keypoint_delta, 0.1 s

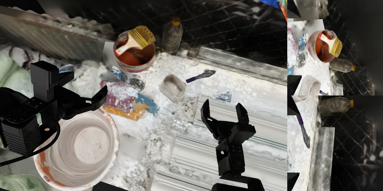R 298 651 194, 12 30 95, 99 -1 -13, 108. L -155 509 215, 35 59 72, 91 -4 -42, 108. Camera 766, 0 95 30, 100 0 0

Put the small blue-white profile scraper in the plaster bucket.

L500501506503499497504501499
